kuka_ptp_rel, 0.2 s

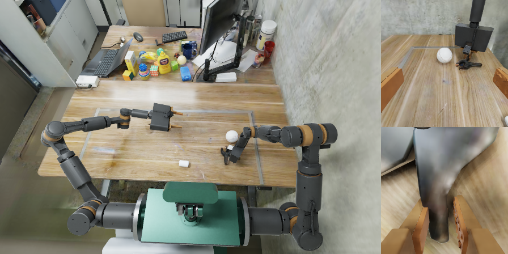R joints 42 95 95 99 0 33 -52, 366 -239 15, 0 0 -100, 86 -51 0, 17. L joints -34 58 52 -103 -43 -41 -55, 475 76 213, 1 -97 -26, -100 0 -1, 72. Camera -95 -14 1099, 51 3 -86, 4 -100 -2

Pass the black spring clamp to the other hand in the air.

R: GRIP(7.7)
